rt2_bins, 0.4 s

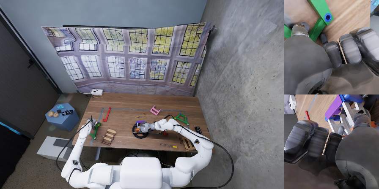R 472 -19 135, 71 6 -70, 10 -99 1, 31, tips -54 -148 232, -51 -188 233, -23 -147 130, -4 -151 127, 16 -156 123. L 507 543 12, -13 40 -91, 97 26 -2, 36, tips -70 143 224, -69 188 224, -30 149 127, -9 149 125, 11 154 120. Camera -87 5 1293, 65 0 -76, 2 -100 1

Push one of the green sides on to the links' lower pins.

0 128 128 128 128 128 128 172 128 128 128 128 128 128 128 128 128 128 128 128 128 128 128 129 128 128 128 127 128 255 132 137 126 132 119 126 128 128 128 128 128 128 128 128 128
